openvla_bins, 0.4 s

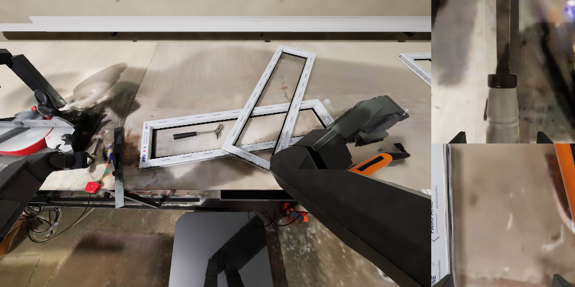R 523 -21 546, 33 42 84, 16 86 -49, 59. L -572 77 642, -5 11 99, 99 -10 6, 43. Base. Camera 626, 0 -50 -87

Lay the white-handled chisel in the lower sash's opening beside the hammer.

128 128 128 128 128 128 153 127 129 136 128 128 128 111 128 128 128
